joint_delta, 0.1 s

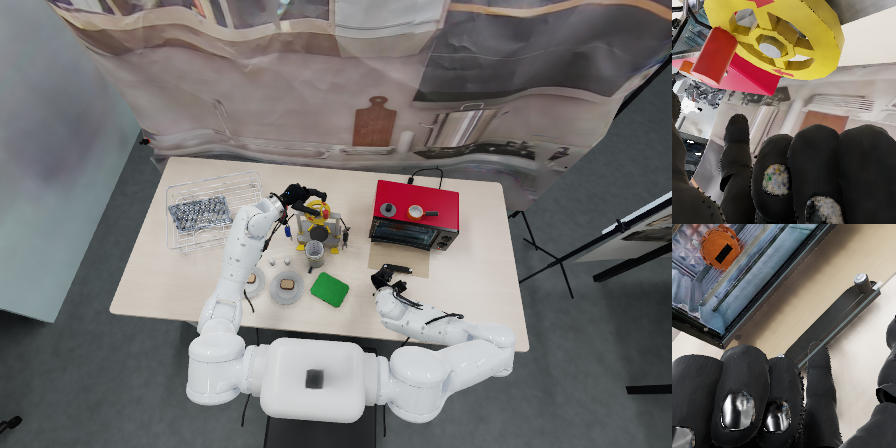R joints -49 -31 -5 -111 -127 -18 40, 403 -265 54, 42 -79 -45, -71 -59 37, 50, tips -22 -122 197, -13 -192 195, -4 -127 90, 6 -125 86, 10 -127 69. L joints 61 -71 -75 -87 35 -17 -35, 549 50 291, -21 -79 -57, 97 -26 0, 39, tips -33 134 191, -26 178 185, -11 134 94, -1 132 79, 10 126 67. Camera -47 -36 1305, 46 2 -89, 7 -100 1

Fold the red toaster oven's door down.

R489530497437500487528499t500500500i499499500l500500500 L500500500500500500500502t500500500i500500500
